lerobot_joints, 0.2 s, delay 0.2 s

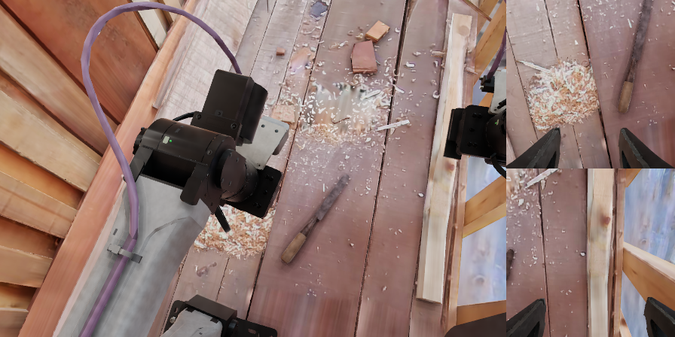R joints -10 96 90 -69 -3 -9, 355 -194 213, 26 0 -97, -1 -100 0, 67. L joints -6 67 66 -75 2 6, 223 115 215, 26 -6 -96, -20 -98 0, 39. Camera 55 1 723, 36 22 -91, 27 -96 -13
{"right_j1.pos": -9.9, "right_j2.pos": 96.0, "right_j3.pos": 89.6, "right_j4.pos": -69.1, "right_j5.pos": -2.6, "right_j6.pos": -9.1, "right_grip.pos": 75, "left_j1.pos": -5.6, "left_j2.pos": 66.5, "left_j3.pos": 66.5, "left_j4.pos": -74.5, "left_j5.pos": 1.9, "left_j6.pos": 6.1, "left_grip.pos": 43}

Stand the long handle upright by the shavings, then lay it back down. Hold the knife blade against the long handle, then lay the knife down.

{"right_j1.pos": -8.6, "right_j2.pos": 107.4, "right_j3.pos": 92.1, "right_j4.pos": -65.0, "right_j5.pos": -1.1, "right_j6.pos": -7.6, "right_grip.pos": 74, "left_j1.pos": -15.8, "left_j2.pos": 66.6, "left_j3.pos": 54.6, "left_j4.pos": -66.9, "left_j5.pos": -0.3, "left_j6.pos": -0.3, "left_grip.pos": 42}
